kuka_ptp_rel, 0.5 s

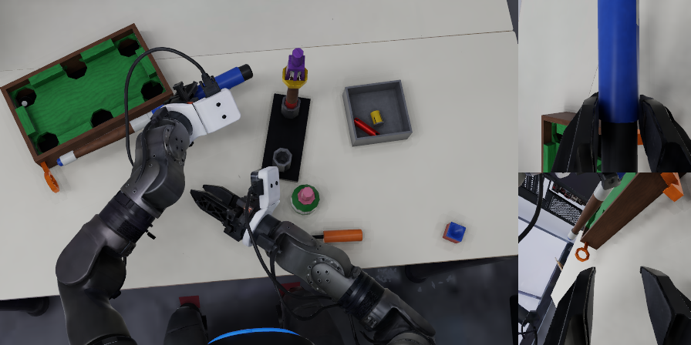R joints -20 -20 40 -6 78 11 -4, 290 62 71, 62 77 -15, 36 -45 -82, 30. L joints -66 32 -50 17 0 44 -27, 445 60 88, 70 -26 -66, -71 -31 -64, 27. Camera 75 -3 946, 26 -3 -96, -10 -100 0

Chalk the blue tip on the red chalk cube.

R: GRIP(29.8)
L: PTP_REL {A1 0.90, A2 -0.50, A3 2.52, A4 6.45, A5 -3.63, A6 -4.97, A7 -2.89}
L: GRIP(0.0)
